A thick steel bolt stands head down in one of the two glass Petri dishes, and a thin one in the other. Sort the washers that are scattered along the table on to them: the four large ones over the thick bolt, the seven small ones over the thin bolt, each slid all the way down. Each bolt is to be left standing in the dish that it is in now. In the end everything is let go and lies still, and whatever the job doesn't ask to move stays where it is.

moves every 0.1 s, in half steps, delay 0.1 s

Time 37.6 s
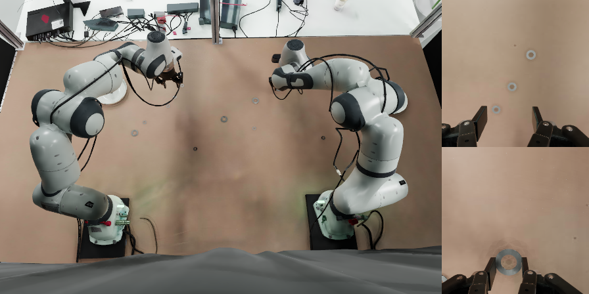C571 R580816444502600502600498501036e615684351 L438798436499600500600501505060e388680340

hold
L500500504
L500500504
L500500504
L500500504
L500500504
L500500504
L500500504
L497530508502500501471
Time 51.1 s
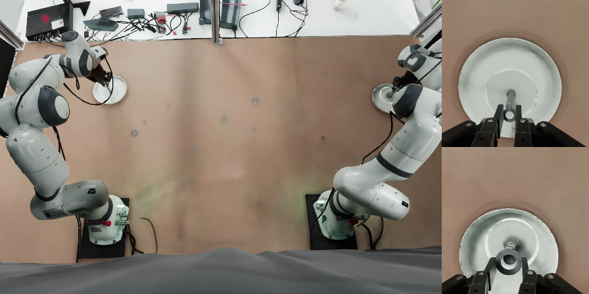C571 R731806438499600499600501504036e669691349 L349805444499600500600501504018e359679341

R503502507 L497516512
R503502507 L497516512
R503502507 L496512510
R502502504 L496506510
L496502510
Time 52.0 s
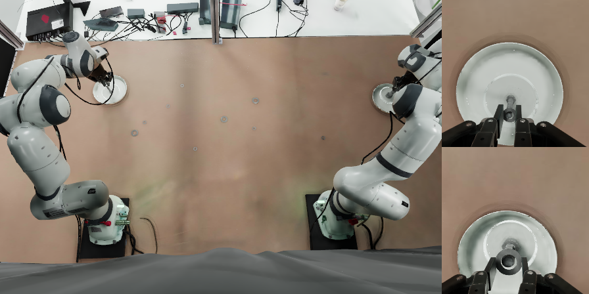C571 R731807439500600500600500504036e669691349 L349807446500600501600500504018e358681342

L499500494
L499500494
L499500494
L499500494
L498500496
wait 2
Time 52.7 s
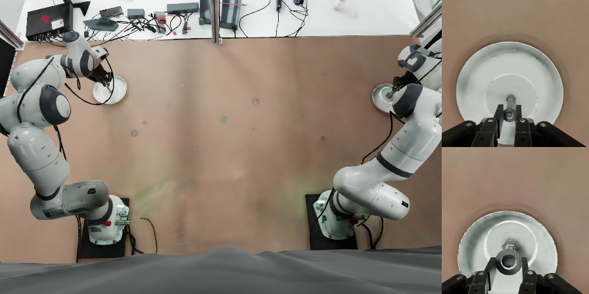C571 R731807439500600500600500504036e669691349 L349808446500600501600500503018e358681342

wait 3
R498502499 L500504500
R498504496 L499510502
R496506495 L498514503
R496508495 L498514503
R496512495 L500512504
R496516495 L500508504
R497518493 L500504507
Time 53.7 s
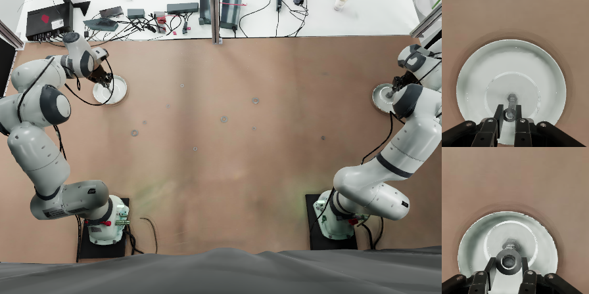C571 R731807439500600500600500504036e669691349 L348809445499600500600501503018e358681343

R497516493 L500504507
R497512493 L500502507
R497512493 L500502507
R497512493 L501502506
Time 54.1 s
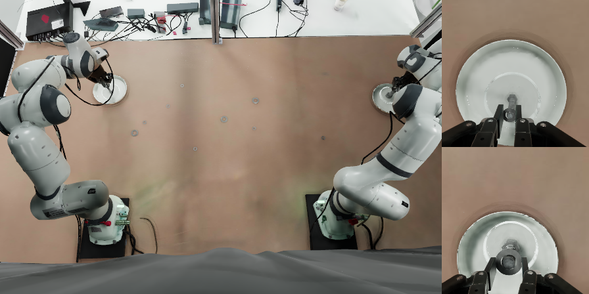C571 R731808439500600500600500504036e669692349 L348809445499600500600501503018e358681343

R497512493
R497512493
R497510493
R497510493
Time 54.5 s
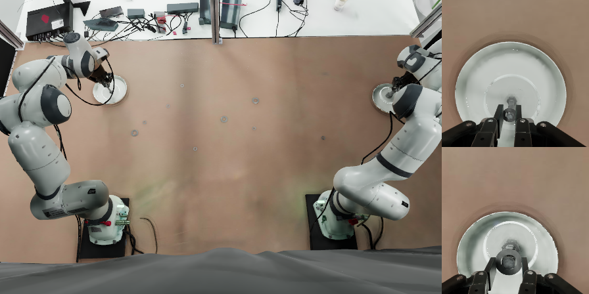C571 R731807439500600500600500504036e669691349 L348809446499600500600501503018e358682343

R497510493
R497510493
R497510493
R497510493
R497510493
R497500493
R497490493
R498490496
R499490497
R499490497
R499490497
R499490497
R499490497
R499490497
R499490497
R499492497
R499492497
R498492499
R498492499
R498494499
R498496499
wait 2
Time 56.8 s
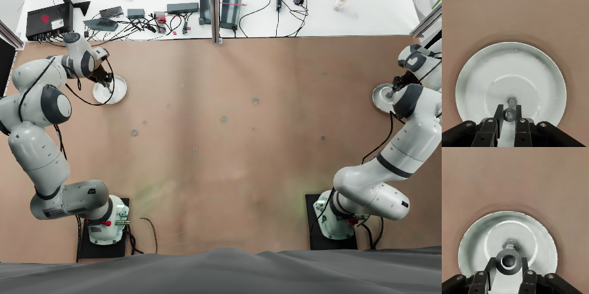C571 R731806439500600500600500504036e669691349 L348809446499600500600501503018e358682343

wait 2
R499504497
R498508496
R498512496
R498514496
R499516497
R500516500
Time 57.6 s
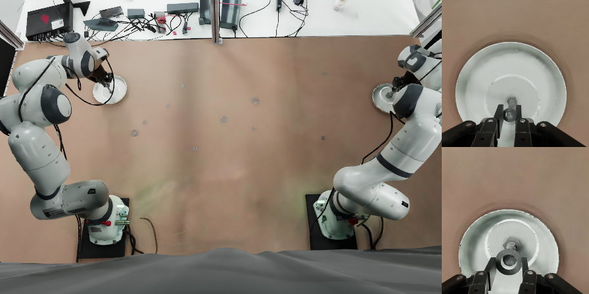C571 R731807438499600499600501503036e669691348 L348809446499600500600501503018e358682343

R501514503
R502512504
R504512505
R504512505
R504510505
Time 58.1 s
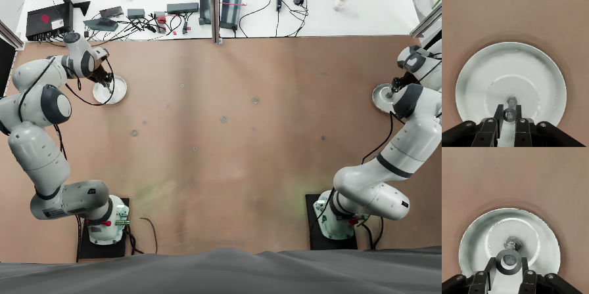C571 R731808438499600499600501503036e669691349 L348809446499600500600501503018e358682343

R502510504
R502508504
R502504504
hold
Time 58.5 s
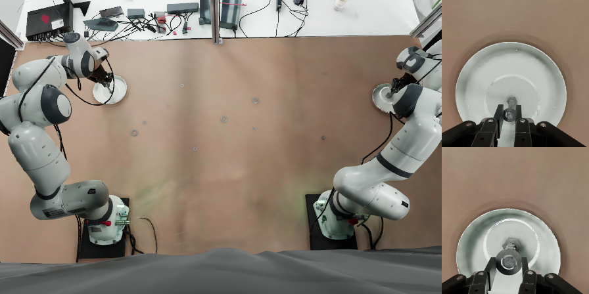C571 R731809438500600500600500503036e669691349 L348809446499600500600501503018e358682343

R501496503
R501496503
R501496503
R501496503
R501496503
R502496501
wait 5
R500506500 L500504496
R502510501 L500510493
R502518501 L500516493
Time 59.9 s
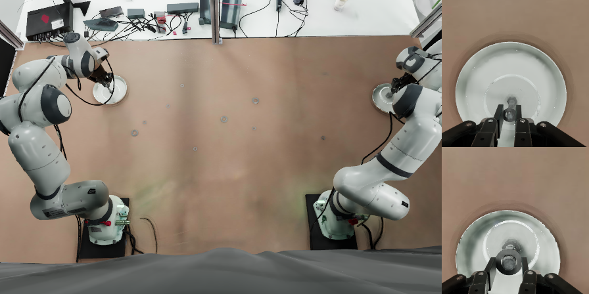C571 R731809438500600500600500504036e669692349 L348809446499600500600501503018e358682343

R502526501 L500522496
R502534501 L499526497
R502538504 L499530502
R504538505 L498534503
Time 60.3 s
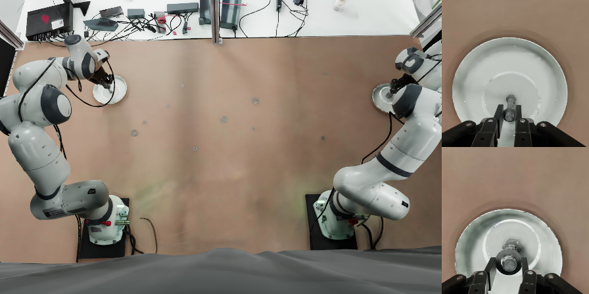C571 R731812438500600499600500504036e670693350 L349812444499600500600501503018e358682344

R503536507 L498538506
R505534508 L497538508
R505532508 L497536508
R505526508 L496530507
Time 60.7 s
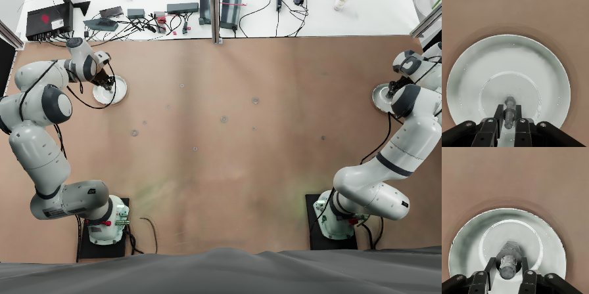C571 R731816437500600499600500504036e670694351 L349815444499600500600501503018e358683345

R505522508 L495524508
R504516509500500500514 L495518508502498501514
R502512508500500500512 L495514508502498501513
R502508508500500500512 L495512508502500501513
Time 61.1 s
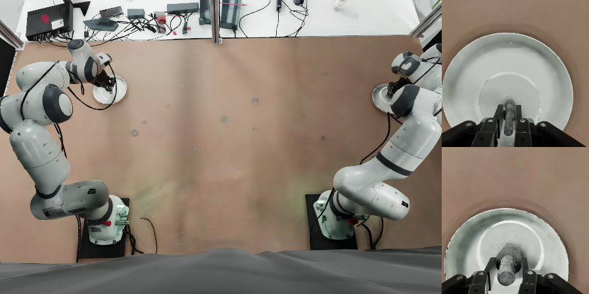C571 R731818438500600499600500504040e670696351 L349817444500600500600500504025e358684345

R501508506500500500508 L495510508502500501505
R501492506 L495492508
R501478506 L496472507
R501450503 L497432505502500501517
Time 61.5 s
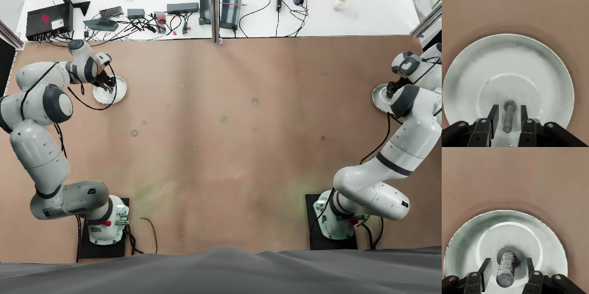C571 R731817438500600499600500504048e670696351 L349817445499600501600501504031e358684345

R497428501 L498396503499500502517
R491398492 L525376480499500502516
R484378485 L553370458
R463400469 L578406438
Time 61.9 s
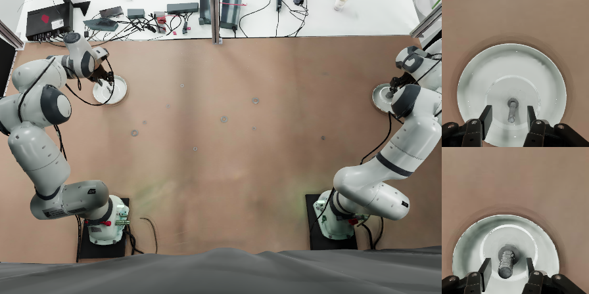C571 R732806440500600500600500504048e669692349 L349804446498600502600502504048e360679341

R445430453 L590446422
R427464439 L593480414
R437486439 L567494429
R437498439 L565500435498500496483
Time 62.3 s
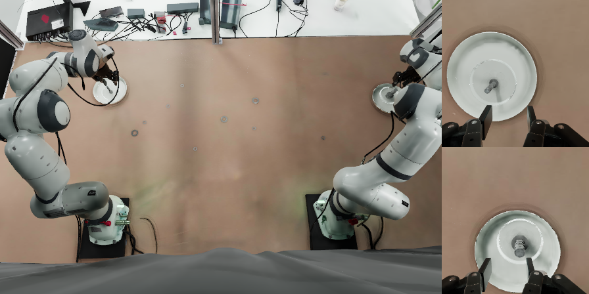C571 R726797438499600500600501504048e666685345 L361798439497600501600503504048e364673334

R438504437 L566500438499500497483
R430506434 L575500434499498497484
R442504442 L562494444
R439502440500500496483 L565492442
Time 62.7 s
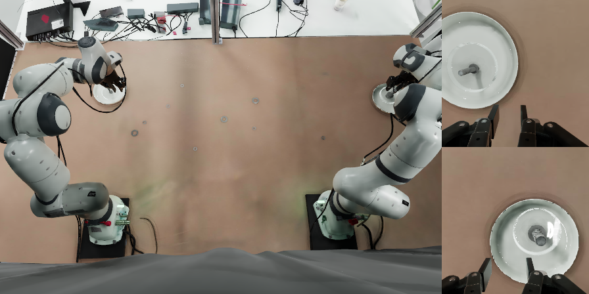C571 R716799432498600499600502504048e661679341 L372801431498600500600502504030e367670331

R437500439500500496483 L566492440
R430502434500500496484 L574494433
R444500443 L560492443
R441500441 L561492442
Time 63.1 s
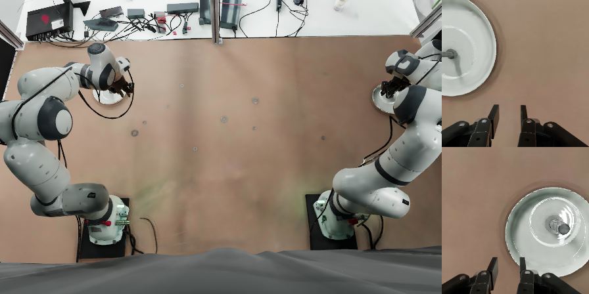C571 R708801426498600499600502504031e657674338 L382802424498600500600502504030e370668328

R439502440 L564492441
R431504437 L570494435
R443502445 L556492446
R439500442 L558492442
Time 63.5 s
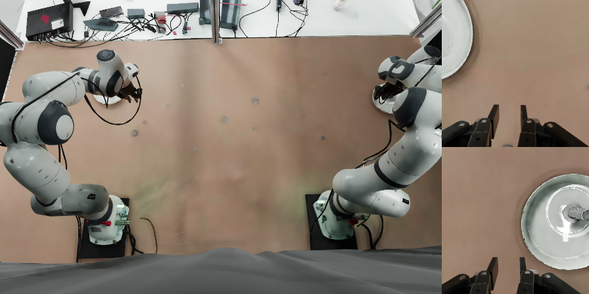C571 R701802422498600499600502503031e654671334 L390804418499600499600501504030e372666326

R438500441 L561494442
R431502437 L569496437
R442500446 L555492447
R438498444 L556492446
